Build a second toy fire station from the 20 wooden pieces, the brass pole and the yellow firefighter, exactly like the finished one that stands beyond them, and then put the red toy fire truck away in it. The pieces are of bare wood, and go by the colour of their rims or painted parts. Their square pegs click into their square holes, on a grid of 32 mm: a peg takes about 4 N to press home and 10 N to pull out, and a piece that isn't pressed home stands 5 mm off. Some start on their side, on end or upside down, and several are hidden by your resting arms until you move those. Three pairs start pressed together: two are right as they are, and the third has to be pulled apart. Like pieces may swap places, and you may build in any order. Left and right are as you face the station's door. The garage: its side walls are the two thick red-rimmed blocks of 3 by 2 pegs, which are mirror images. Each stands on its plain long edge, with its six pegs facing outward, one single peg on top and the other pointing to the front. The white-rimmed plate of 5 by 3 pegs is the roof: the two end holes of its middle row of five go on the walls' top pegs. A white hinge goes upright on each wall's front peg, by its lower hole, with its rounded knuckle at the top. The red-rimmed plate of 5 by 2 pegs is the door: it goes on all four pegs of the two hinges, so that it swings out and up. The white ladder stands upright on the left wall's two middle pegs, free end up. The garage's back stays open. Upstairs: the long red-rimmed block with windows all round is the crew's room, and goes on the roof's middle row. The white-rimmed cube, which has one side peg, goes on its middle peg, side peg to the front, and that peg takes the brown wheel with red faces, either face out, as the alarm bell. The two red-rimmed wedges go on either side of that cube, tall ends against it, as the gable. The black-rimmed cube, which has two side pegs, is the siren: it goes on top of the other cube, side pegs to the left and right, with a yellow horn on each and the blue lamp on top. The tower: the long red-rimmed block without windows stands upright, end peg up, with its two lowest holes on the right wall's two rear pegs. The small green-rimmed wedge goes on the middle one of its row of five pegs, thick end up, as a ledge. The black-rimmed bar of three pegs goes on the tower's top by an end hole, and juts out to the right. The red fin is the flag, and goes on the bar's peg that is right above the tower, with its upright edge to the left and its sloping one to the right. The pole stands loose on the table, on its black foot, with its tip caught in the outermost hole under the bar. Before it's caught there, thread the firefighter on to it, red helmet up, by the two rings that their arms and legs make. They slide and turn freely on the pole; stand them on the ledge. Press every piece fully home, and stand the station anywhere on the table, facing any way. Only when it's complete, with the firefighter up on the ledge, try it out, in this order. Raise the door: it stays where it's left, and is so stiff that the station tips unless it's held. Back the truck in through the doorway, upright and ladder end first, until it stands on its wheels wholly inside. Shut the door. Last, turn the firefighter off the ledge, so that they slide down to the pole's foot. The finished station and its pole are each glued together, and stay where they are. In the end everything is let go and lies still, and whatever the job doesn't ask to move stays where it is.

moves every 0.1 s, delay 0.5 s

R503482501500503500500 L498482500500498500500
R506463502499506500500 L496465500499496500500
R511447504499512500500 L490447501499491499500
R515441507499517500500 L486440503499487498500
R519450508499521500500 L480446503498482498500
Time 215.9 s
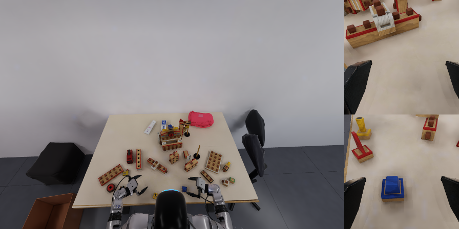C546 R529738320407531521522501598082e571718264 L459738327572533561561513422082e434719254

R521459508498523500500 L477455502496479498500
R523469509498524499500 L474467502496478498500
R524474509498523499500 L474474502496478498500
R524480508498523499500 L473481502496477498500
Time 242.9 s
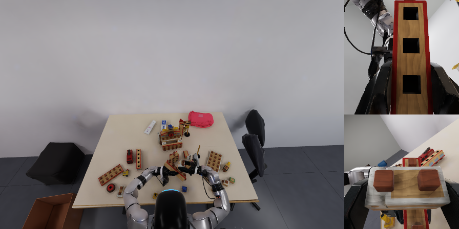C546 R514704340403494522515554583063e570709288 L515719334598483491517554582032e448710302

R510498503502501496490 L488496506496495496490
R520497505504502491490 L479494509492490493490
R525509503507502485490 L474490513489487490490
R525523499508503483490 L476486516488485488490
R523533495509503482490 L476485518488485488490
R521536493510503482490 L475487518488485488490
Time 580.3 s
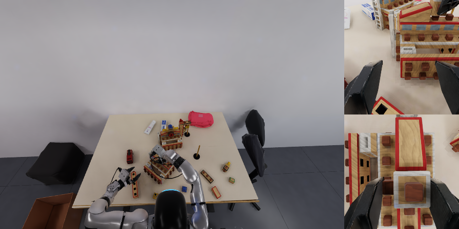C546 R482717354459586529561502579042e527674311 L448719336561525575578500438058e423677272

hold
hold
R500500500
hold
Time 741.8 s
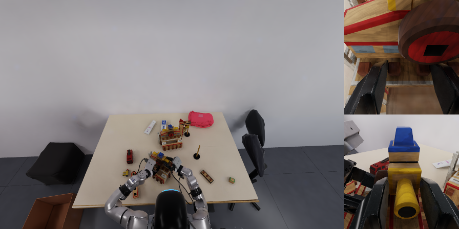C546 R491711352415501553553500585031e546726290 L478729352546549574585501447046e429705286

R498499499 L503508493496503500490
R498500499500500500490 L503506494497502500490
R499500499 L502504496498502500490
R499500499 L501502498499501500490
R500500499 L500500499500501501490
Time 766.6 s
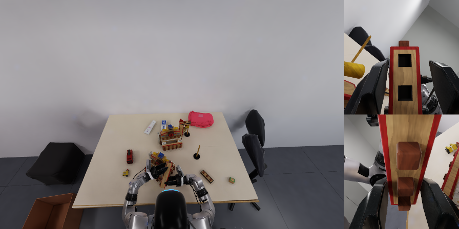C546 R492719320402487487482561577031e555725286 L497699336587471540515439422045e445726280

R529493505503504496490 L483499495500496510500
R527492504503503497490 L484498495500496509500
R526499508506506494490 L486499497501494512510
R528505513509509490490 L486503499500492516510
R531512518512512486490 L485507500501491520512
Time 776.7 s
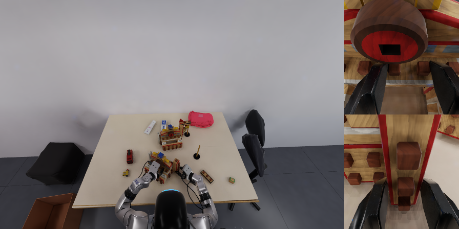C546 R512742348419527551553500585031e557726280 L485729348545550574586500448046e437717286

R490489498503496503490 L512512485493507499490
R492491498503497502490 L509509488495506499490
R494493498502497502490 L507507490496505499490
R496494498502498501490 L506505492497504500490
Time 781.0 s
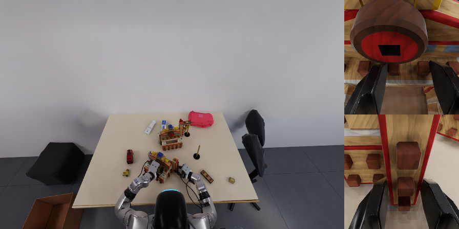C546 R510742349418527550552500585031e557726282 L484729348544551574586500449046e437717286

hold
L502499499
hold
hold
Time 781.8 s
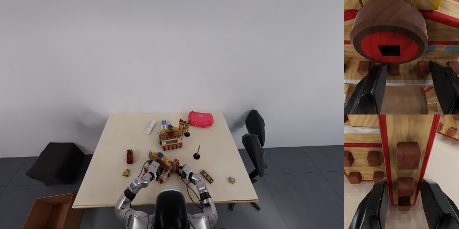C546 R511741349418528550552499586031e557726281 L484729348544551574586500448046e437717286

hold
R496496501501499502490 L504502497498502499490
R492493502502499503490 L506505494497503499490
R489490502503498504490 L509507491495504498490
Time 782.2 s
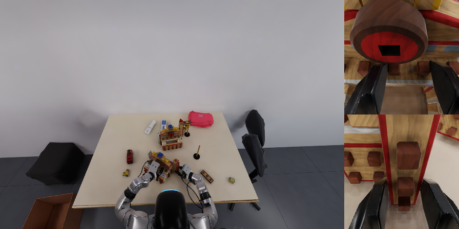C546 R511741349418528550552499586031e557726281 L484729348544551574586500448046e437717286

R486488502504497505490 L512509488494506498490
R483485502505496505490 L515512484492508497490
R480482502506495506490 L517514482491509497490
R478479501508494507490 L521516478489511496490
R475476501508494508490 L524518475488512495490
R477477500508494507490 L524517475488512495490
R478478499508494506490 L524517476488512495490
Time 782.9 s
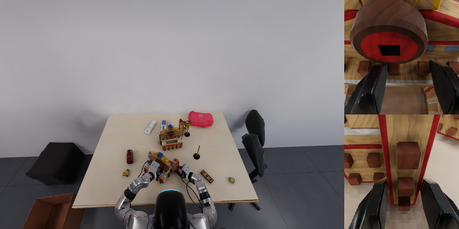C546 R510742349418527550552500585031e557726282 L484729348544551574586501449046e437717286

R484483498506495504490 L519513481491510496490
R489486498505496503490 L515509485493508497490
R492489497504496502490 L512507488495507497490
R494491497504496501490 L510505490496506498490
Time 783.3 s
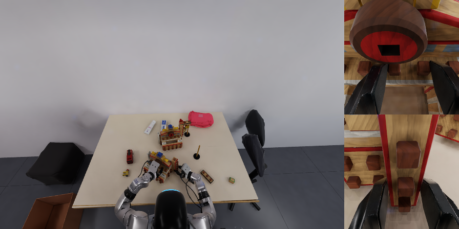C546 R509741350418526551553501585031e556726282 L483729348542551575587501450046e437717286

R496493497503497501490 L508504492497505498490
R496494498503498501490 L508504493497504498490
R498495499503498501490 L506503495497503499490
R500497499502499500490 L504502497498502499490
R501499498 L502500499499501499490
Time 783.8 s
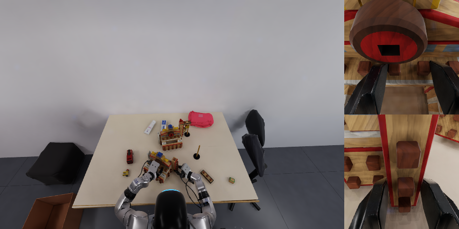C546 R509741350418526551553501585031e556726282 L483729348542551575587501450046e437717286

R503500498501500499490 L501499500500501499490
R502500499
hold
hold
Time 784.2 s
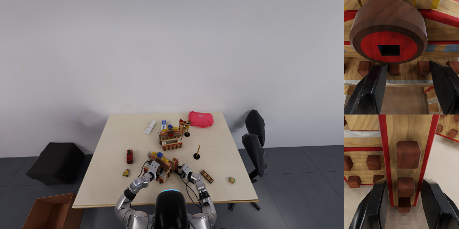C546 R510741350418526550552500585031e556726282 L484729348543551575586501449046e437717286

hold
hold
R500500500500500500514
R500500500500500500509
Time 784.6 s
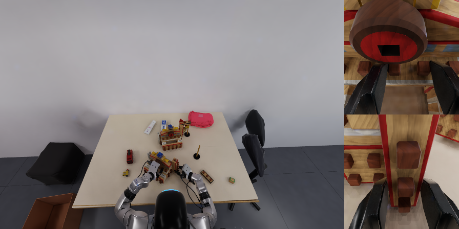C546 R510741349418526550552499586031e557726281 L484729348543551574586501449046e437717286

R500500500500500500507
R505511499496502498500
R506512499496502498500
R506511499496502498500
R510512496495502498500
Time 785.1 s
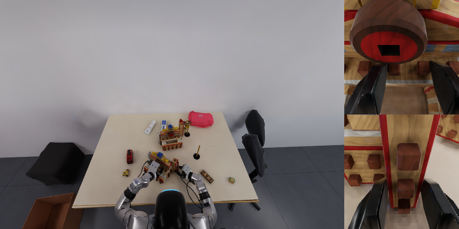C546 R510741349417526550552499586032e557726281 L484729348544551574586501449046e437717286

R514512495495502498500
R514512495495502498500
R513512496496502498500
R513511495496502498500
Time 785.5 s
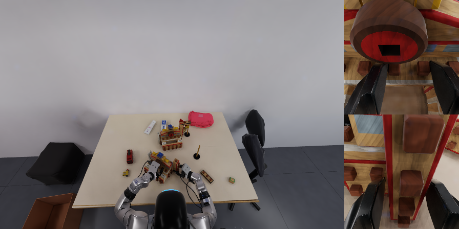C546 R509738349416522549550496587040e557726282 L484729348545551574585501448046e437717286

R515512495496503497500
R512511496496503498500
R510512497495502498478
R509514498495501498478
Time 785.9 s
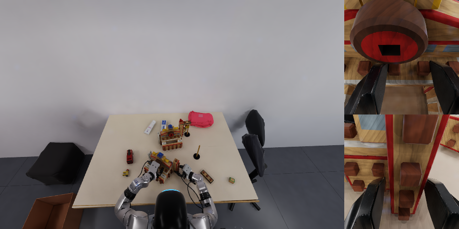C546 R510738348416522549550497587040e557726281 L484729348545551574585500448046e437717286

R509515498494501498486
R509516498494501498486
R509516498494502497486
R509516498494502497490
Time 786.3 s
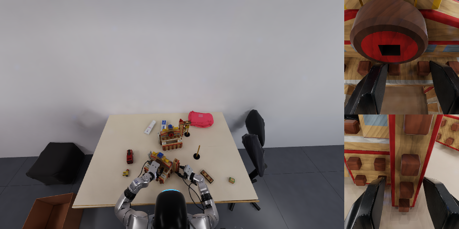C546 R512738347416522549550496587036e559726280 L484729348545551574585500448046e437717286

R508516498494502497490
R508516498494502497490
R508516498494502497490
R508516498494503497490
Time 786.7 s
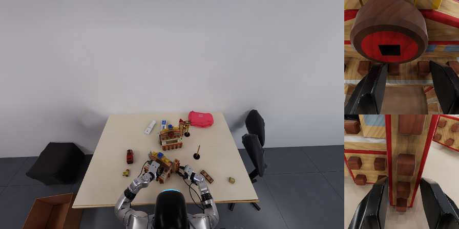C546 R513738347415521548548496587032e559726280 L484729348545551574585500448046e437717286

R508516498494503497490
R508516498494503497490
R508516498494502497490
R508516498494502497490
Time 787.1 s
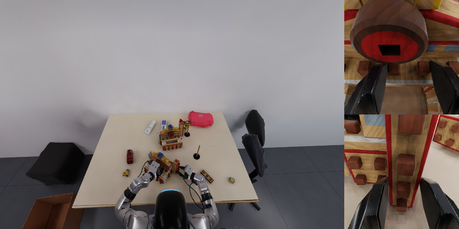C546 R513738347415521548548496588032e559725280 L484729348545551574585500448046e437717286

R508516498494503497490
R508516498494503497490
R508516498494503497490
R508516498494502497514
R508516498494503497511
R508516498494503497507
R507514498494502497500
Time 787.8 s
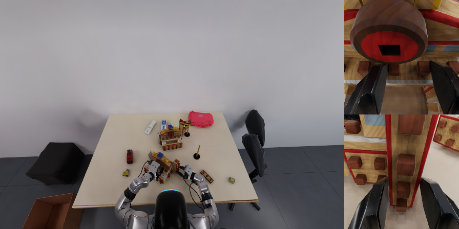C546 R513738347414521547548496588032e559725280 L484729348545551574585500448046e437717286

R507514498494502497500
R507514499495502497500
R512513496495502497500
R516513494495502497500
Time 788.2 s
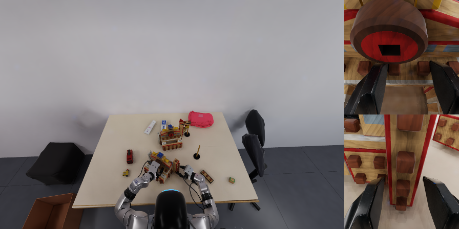C546 R513738347415521548548497588041e559725280 L484729348545551574585500448046e437717286

R515512494495503497500
R512513497495504498500
R511516498493504497500
R512520498492505497500
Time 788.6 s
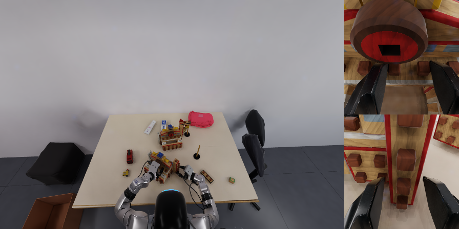C546 R513739347415522547548497588041e559725280 L484729348545551574585500448046e437717286

R512521498492505497500
R511521498492505497500
R509522499491505496500
R508521499492504496500
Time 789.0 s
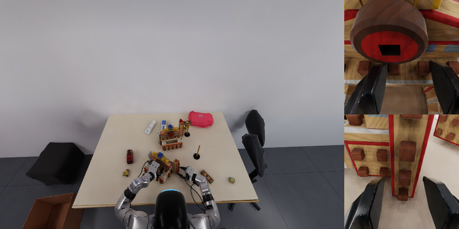C546 R515739345415523547548497588041e560725278 L484729348545551574585500448046e437717286

R507519498493503497500
R508516498494503497500
R507514498495503497500
R507514498495503497500
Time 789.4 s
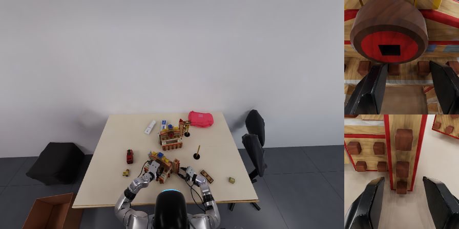C546 R516741345416525548550499587041e560725278 L484729348545551574585500448046e437717286

R507514498495503497500
R507514497495502497500
R507514497495502497500
R507514497495502497500
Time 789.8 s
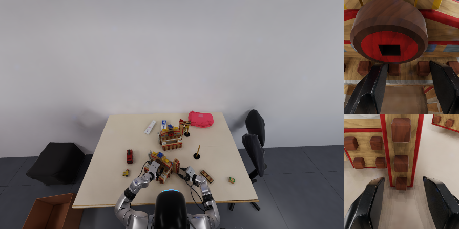C546 R516743345417527549551502586041e560725278 L484729348545551574585500448046e437717286

R508514498495503497500
R508514498495503497500
R506512498496502497500
R506510498496502497500
R506510498496502497500
R506510498496502497500
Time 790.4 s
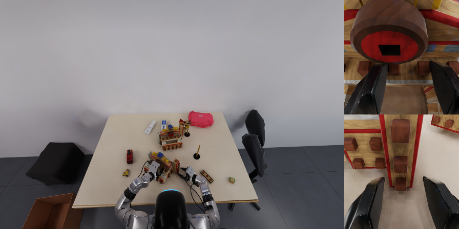C546 R516743345417527549551502586041e560725278 L484729348545551574585500448046e437717286

R506509499497501498500
R506509499497501498500
R506509499497502498500
R505508499497502497500
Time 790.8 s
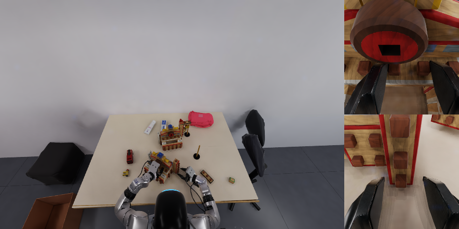C546 R517744345417527549552502586041e560726278 L484729348545551574585500448046e437717286

R505508499497501497500
R505509498497501498500
R505509499497501498500
R505508499498502498500
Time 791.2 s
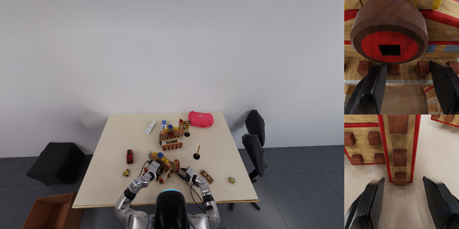C546 R517745345418528549552503585041e560726278 L484729348545551574585500448046e437717286

R505508499497502498500
R505508499497502498500
R505508499497501498500
R505508499497501498500
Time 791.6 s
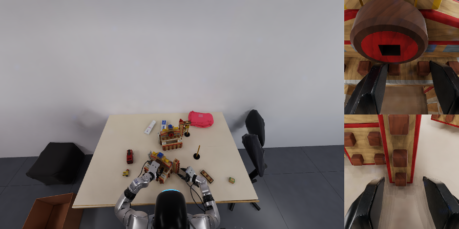C546 R517744345418528549552503585041e560725278 L484729348545551574585500448046e437717286

R505508499497501498500
R505508499497502498500
R505508499498502498500
R503505499499501498476
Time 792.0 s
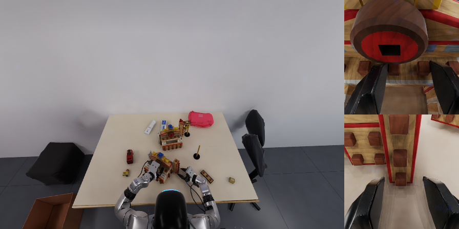C546 R517744345418528549552503585041e560726278 L484729348545551574585500448046e437717286

R500503500500501498476
R499502500500500498486
R499502500
R501504500
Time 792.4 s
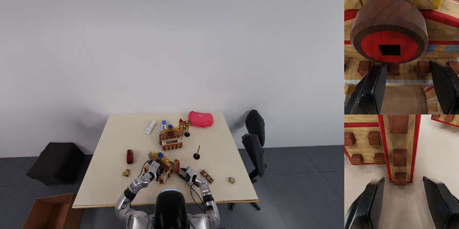C546 R517745345418528549552503585041e560725278 L484729348545551574585500448046e437717286

R502506499
R503507499498502498500
R504507499498502498500
R504508499498501498500
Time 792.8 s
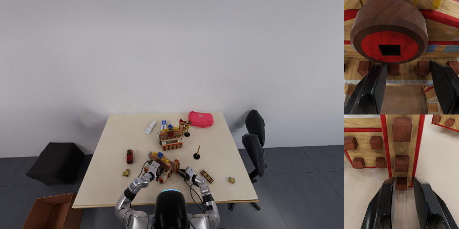C546 R516743345417527549551501586018e560726278 L484729348545551574585500448046e437717286

R505509499498501498500
R505509499497501498500
R504508499497502498500
R504508499497502498500
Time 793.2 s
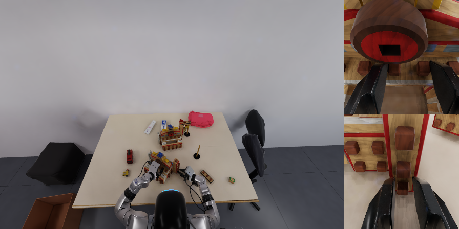C546 R515742346417526549551500586018e560726278 L484729348545551574585500448046e437717286

R504508499497502498500
R504509499497501498500
R504509499497501498500
R504509499497501498500
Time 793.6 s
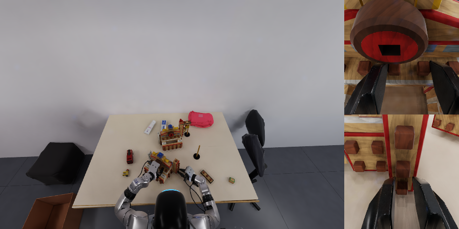C546 R515742346417526549551500586018e560726278 L484729348545551574585500448046e437717286

R504508499497501498500
R504508499497501498500
R503506499
R503506499
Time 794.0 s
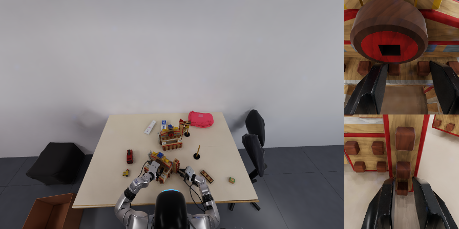C546 R515742346417526549551500586018e560726278 L484729348545551574585500448046e437717286

R503506499
R503505499
R503505499
R501505502
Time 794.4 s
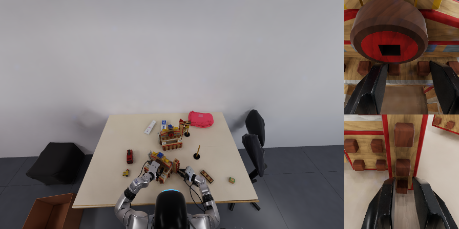C546 R515743346417527549551500586018e560726278 L484729348545551574585500448046e437717286

R498506504
R495504504499501500500 L508502494498503498490
R493502503499500501500 L516504488495507496490
R490498502500499502500 L523506482493510494490
R488496502501498502500 L531508476491514492490
R486494503502498503500 L538509471489518490490
